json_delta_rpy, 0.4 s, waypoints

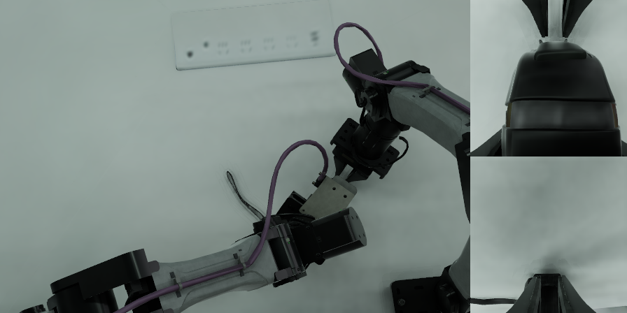R 220 -182 24, -36 31 -88, -67 -74 1, 12. L 156 -120 40, 37 -33 -87, -66 -75 1, 48. Camera 48 24 1053, 21 -2 -98, -10 -100 0

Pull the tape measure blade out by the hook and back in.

{"right": {"position": {"x": -7.9, "y": 8.9, "z": 0.0}, "grip": 0.13}, "left": {"position": {"x": -0.1, "y": -0.1, "z": 0.1}, "grip": 0.05}}
